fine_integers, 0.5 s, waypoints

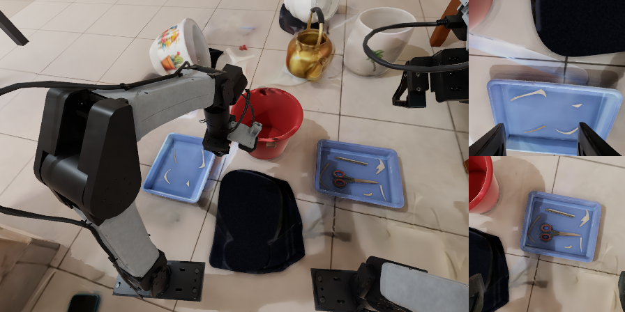R 275 -281 438, 46 -2 -89, 0 -100 2, 98. L 339 102 202, 10 8 -99, -98 16 -9, 50. Camera -3 0 712, 51 11 -85, 6 -99 -9
27525,-28081,43760,30360,60,7381,9820,33911,10173,20167,-19560,22866,-55,4997

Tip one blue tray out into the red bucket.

27533,-28082,43769,30357,60,7389,9820,31148,16296,17510,-24888,13948,934,5021
